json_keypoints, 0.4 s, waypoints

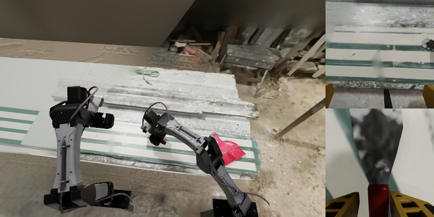R 317 103 36, 6 16 -98, 91 -42 -1, 30. L 272 353 295, 44 0 -90, -2 -100 -1, 94. Camera -86 48 951, 56 3 -83, 8 -100 1
{"right": {"points": [309.6, 83.4, 154.0, 294.3, 113.7, 36.2, 339.8, 92.5, 35.5]}, "left": {"points": [218.6, 353.4, 402.5, 270.5, 296.2, 294.4, 272.6, 410.2, 295.2]}}

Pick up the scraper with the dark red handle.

{"right": {"points": [309.6, 80.8, 159.3, 309.3, 105.0, 41.3, 327.3, 96.4, 41.2]}, "left": {"points": [218.6, 353.4, 402.6, 270.5, 296.2, 294.5, 272.6, 410.2, 295.3]}}
